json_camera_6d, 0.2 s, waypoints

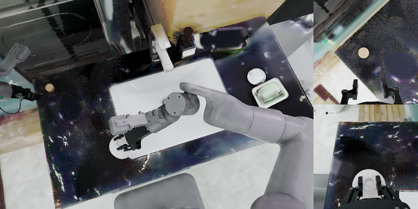R -113 118 801, -71 47 52, -36 -88 29, 24. L -424 -38 882, 14 0 99, 92 36 -13, 44. Camera 1084, 0 -32 -95
{"right": {"position": [-0.113, 0.118, 0.801], "rotation": [-0.599, -0.019, -0.801, -0.363, -0.885, 0.292], "gripper": 0.024}, "left": {"position": [-0.424, -0.038, 0.882], "rotation": [0.359, -0.932, -0.051, 0.923, 0.362, -0.128], "gripper": 0.044}}

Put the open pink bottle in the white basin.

{"right": {"position": [-0.095, 0.096, 0.810], "rotation": [-0.602, -0.014, -0.798, -0.371, -0.880, 0.295], "gripper": 0.010}, "left": {"position": [-0.429, -0.028, 0.860], "rotation": [0.365, -0.930, -0.051, 0.921, 0.368, -0.123], "gripper": 0.044}}
